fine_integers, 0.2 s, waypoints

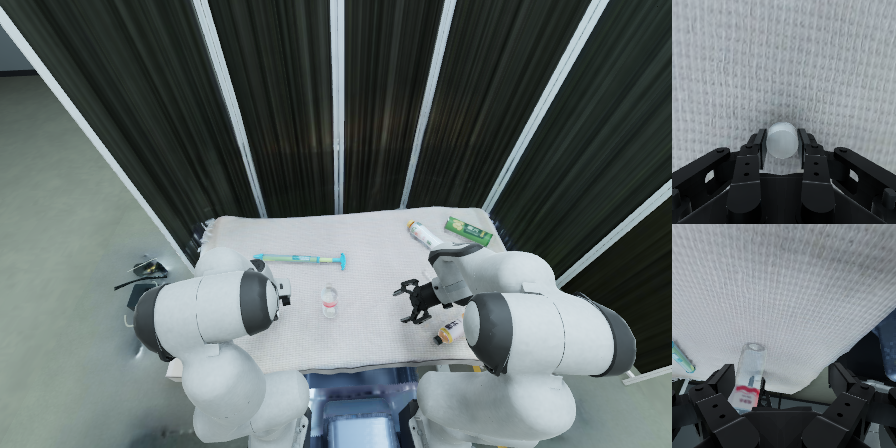R 329 -149 127, -6 74 -67, -97 -20 -14, 85. L 343 309 42, 0 -1 -100, -98 -20 1, 28. Camera -109 43 1116, 64 3 -77, 2 -100 -2
32935,-14935,12741,-19221,14706,7255,8492,34325,30871,4178,24311,-19748,25,2827

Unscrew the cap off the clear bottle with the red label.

32053,-18297,12747,-20596,15021,6397,8455,34493,30915,2900,24288,-19815,28,528
